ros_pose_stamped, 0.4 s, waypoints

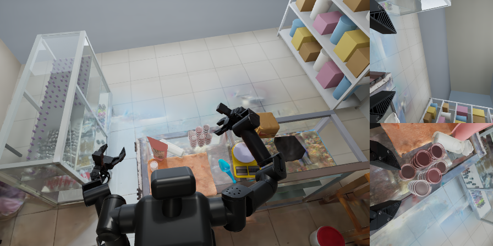R 548 -273 141, 21 45 -87, 90 -43 0, 62. L 480 337 138, 93 -26 -27, -27 -96 0, 103. Camera -176 -46 1328, 55 -2 -84, -6 -100 -1
right_pose: {position: {x: 0.5477, y: -0.2733, z: 0.1414}, orientation: {x: -0.816, y: -0.517, z: -0.218, w: 0.139}}
right_gripper: {position: 0.0616}
left_pose: {position: {x: 0.4804, y: 0.3369, z: 0.1385}, orientation: {x: 0.791, y: -0.109, z: 0.597, w: 0.081}}
left_gripper: {position: 0.1030}

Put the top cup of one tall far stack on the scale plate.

right_pose: {position: {x: 0.5865, y: -0.2074, z: 0.1449}, orientation: {x: -0.775, y: -0.577, z: -0.207, w: 0.155}}
right_gripper: {position: 0.0578}
